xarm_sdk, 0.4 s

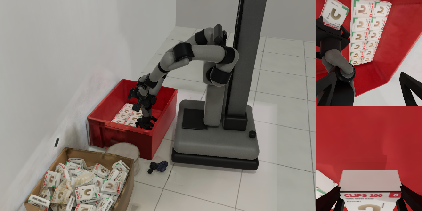R 409 14 45, 22 21 -95, -78 63 -4, 62. L 424 70 321, 41 -35 -84, 90 0 44, 83. Camera 93 1577 1354, 11 -82 -56, -99 -13 0
right.set_servo_cartesian([408.9, 13.6, 45.0, -177.8, 17.7, -128.2])
right.set_gripper_position(585)
left.set_servo_cartesian([423.9, 70.0, 321.0, 152.3, 18.3, 80.7])
left.set_gripper_position(788)

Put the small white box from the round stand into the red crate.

right.set_servo_cartesian([407.6, 17.3, 30.9, -178.2, 18.2, -128.8])
right.set_gripper_position(417)
left.set_servo_cartesian([422.0, 70.0, 320.0, 152.9, 18.5, 80.7])
left.set_gripper_position(797)
